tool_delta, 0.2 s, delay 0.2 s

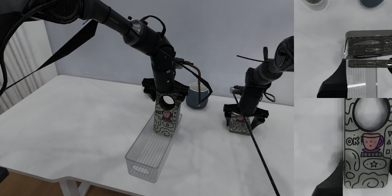R 349 502 608, 4 98 17, 97 1 -26, 80. L 66 373 575, 16 93 34, 92 -1 -40, 80. Camera 516, 0 54 84, 100 0 0

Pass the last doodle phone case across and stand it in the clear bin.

R500500500500500500490 L501500500500500500519
